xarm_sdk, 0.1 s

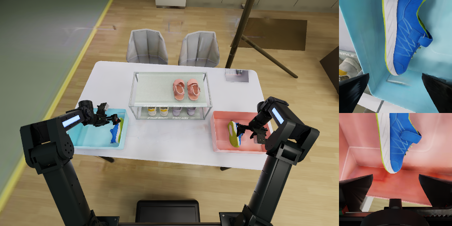R 373 -439 107, -30 20 -93, -11 -98 -18, 82. L 482 331 105, 29 -35 -89, 7 94 -34, 83. Camera 151 -1 859, 45 -1 -89, -2 -100 0
right.set_servo_cartesian([373.0, -439.1, 107.4, -169.3, 18.4, -2.8])
right.set_gripper_position(836)
left.set_servo_cartesian([481.8, 330.6, 105.4, -158.9, 17.1, -177.5])
left.set_gripper_position(840)

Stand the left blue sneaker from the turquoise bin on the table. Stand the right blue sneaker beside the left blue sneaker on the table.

right.set_servo_cartesian([371.0, -433.9, 77.4, -169.5, 18.4, -2.8])
right.set_gripper_position(845)
left.set_servo_cartesian([488.7, 331.3, 67.1, -159.0, 17.1, -177.1])
left.set_gripper_position(850)
